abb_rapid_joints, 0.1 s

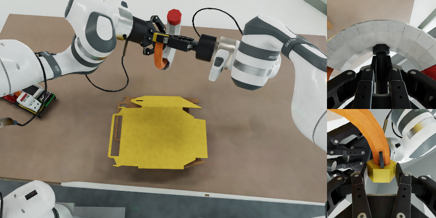R joints 19 -2 6 -122 113 123 96, 533 34 365, 22 97 -2, -71 18 69, 49. L joints 39 18 -75 -111 -43 148 -57, 599 14 271, 21 -78 -58, 82 -18 54, 17. Camera 8 1 965, 43 2 -90, 7 -100 2
T_ROB_R: MoveAbsJ [19.1,-1.8,6.0,-121.6,112.5,122.7,96.4], vmax, fine, tool0;
T_ROB_R: g_MoveTo 48.9;
T_ROB_L: MoveAbsJ [39.4,18.4,-74.8,-111.1,-43.0,147.9,-57.5], vmax, fine, tool0;
T_ROB_L: g_MoveTo 17.0;

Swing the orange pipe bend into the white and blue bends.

T_ROB_R: MoveAbsJ [18.9,-3.5,5.7,-123.4,112.4,122.5,95.4], vmax, fine, tool0;
T_ROB_R: g_MoveTo 9.8;
T_ROB_L: MoveAbsJ [39.1,18.6,-74.7,-111.0,-42.9,147.7,-57.6], vmax, fine, tool0;
T_ROB_L: g_MoveTo 0.0;
